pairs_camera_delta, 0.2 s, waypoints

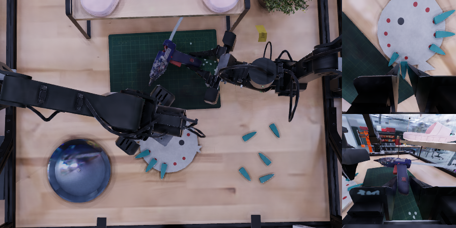R 53 -133 777, -93 -29 24, 31 -95 3, 26. L -54 22 805, 12 12 99, -59 81 -3, 15. Camera 844, 0 -6 -100

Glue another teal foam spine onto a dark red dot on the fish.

R: grip=-26 | L: position x=+0 y=+6 z=+4 rotation rx=-0.5 ry=+0.1 rz=+6.7 grip=-6
